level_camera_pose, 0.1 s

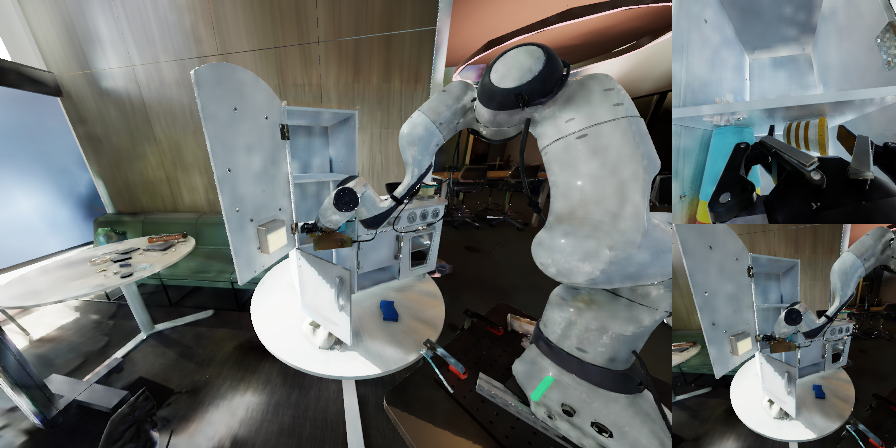R -89 289 752, -32 55 77, -94 -9 -33, 88. Camera 669, -1 32 95, 100 3 0
R478572438468555577406491467088

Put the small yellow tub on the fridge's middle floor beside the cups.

R478571439468555577406491467087
